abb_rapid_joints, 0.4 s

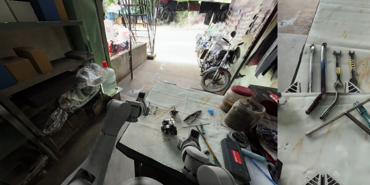R joints -87 7 -6 -141 23 -51 -46, 397 -282 17, 62 -34 -71, -49 -87 -1, 2. L joints 42 -2 24 -120 -31 79 34, 589 -23 112, 70 -22 -68, -30 -95 0, 59. Base. Camera 53 26 649, 81 -1 -59, -1 -100 0
T_ROB_R: MoveAbsJ [-87.5,6.8,-6.0,-141.4,22.5,-50.9,-45.8], vmax, fine, tool0;
T_ROB_R: g_MoveTo 2.1;
T_ROB_L: MoveAbsJ [41.6,-1.6,23.7,-119.8,-31.3,79.1,34.1], vmax, fine, tool0;
T_ROB_L: g_MoveTo 58.9;
Set_base [0.0,0.0,0.0];

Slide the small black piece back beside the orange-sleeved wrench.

T_ROB_R: MoveAbsJ [-89.6,-2.3,-0.9,-144.2,26.5,-54.6,-34.9], vmax, fine, tool0;
T_ROB_R: g_MoveTo 1.1;
T_ROB_L: g_MoveTo 59.7;
